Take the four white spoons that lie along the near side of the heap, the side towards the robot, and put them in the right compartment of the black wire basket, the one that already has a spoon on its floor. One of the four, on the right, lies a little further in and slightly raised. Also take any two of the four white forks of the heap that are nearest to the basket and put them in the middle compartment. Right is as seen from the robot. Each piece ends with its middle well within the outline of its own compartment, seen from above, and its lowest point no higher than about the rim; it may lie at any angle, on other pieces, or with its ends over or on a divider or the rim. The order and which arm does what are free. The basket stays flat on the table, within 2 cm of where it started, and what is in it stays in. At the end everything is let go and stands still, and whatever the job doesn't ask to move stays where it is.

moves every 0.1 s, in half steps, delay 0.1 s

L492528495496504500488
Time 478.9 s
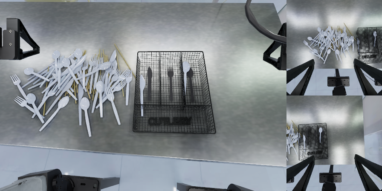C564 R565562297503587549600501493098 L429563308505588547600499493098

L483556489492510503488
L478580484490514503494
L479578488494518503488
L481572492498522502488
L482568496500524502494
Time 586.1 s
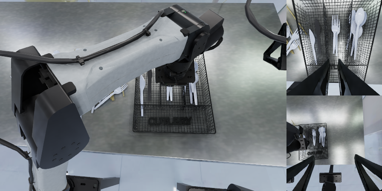C564 R565562297503587549600501493098 L516613314500598520600501496022

done
